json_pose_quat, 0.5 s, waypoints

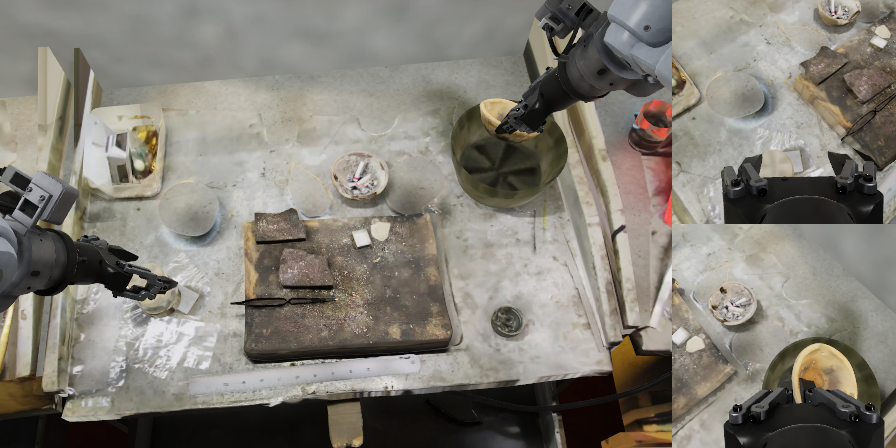R 680 -228 167, 29 30 -91, 79 -61 5, 9. L 497 258 119, 33 -32 -89, -58 -81 8, 75. Camera 147 -10 864, 48 2 -87, -2 -100 -4
{"right": {"position": [0.680, -0.228, 0.167], "rotation": [0.071, -0.874, -0.438, -0.200], "gripper": 0.009}, "left": {"position": [0.497, 0.258, 0.119], "rotation": [0.106, 0.929, -0.287, 0.209], "gripper": 0.075}}

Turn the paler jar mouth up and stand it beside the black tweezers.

{"right": {"position": [0.696, -0.236, 0.158], "rotation": [0.013, -0.861, -0.477, -0.177], "gripper": 0.000}, "left": {"position": [0.492, 0.294, 0.108], "rotation": [0.052, 0.944, -0.270, 0.183], "gripper": 0.074}}
